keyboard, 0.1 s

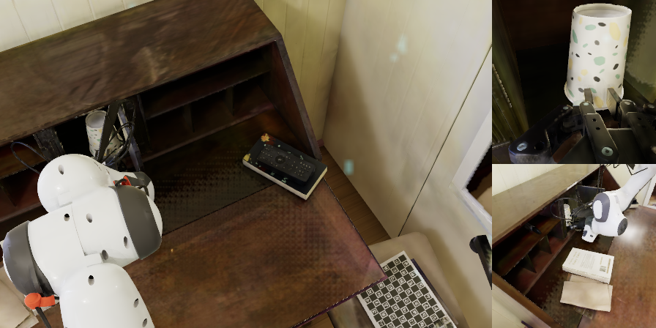R -367 1170 819, -11 35 93, 99 0 12, 20. Camera 1198, 0 83 56, 100 0 0

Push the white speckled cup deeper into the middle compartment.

-
